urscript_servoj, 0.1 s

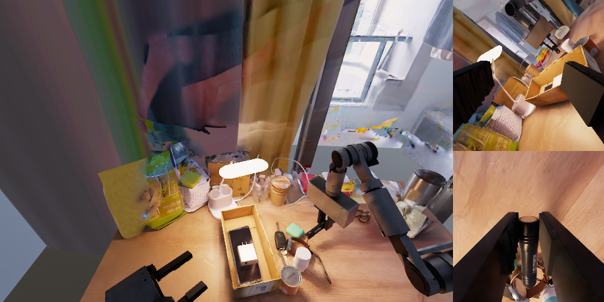R joints 145 -80 -81 -73 4 116 71, 588 -338 72, 9 -16 -98, -87 -50 0, 21. L joints 106 104 -56 -99 23 -16 44, 374 76 173, 62 -79 5, -45 -40 -79, 72. Base. Camera 123 1 688, 82 -1 -57, 0 -100 0
servoj([2.5274, -1.3983, -1.4081, -1.2679, 0.0774, 2.0328, 1.2308]) # right
rq_move(182) # right
servoj([1.8458, 1.8188, -0.9842, -1.7274, 0.4018, -0.2840, 0.7603]) # left
rq_move(1) # left
set_base([0.000, 0.000, 0.0000])

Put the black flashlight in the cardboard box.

servoj([2.5461, -1.3834, -1.3823, -1.2683, 0.1001, 2.0683, 1.2135]) # right
rq_move(192) # right
set_base([0.000, 0.000, 0.0007])
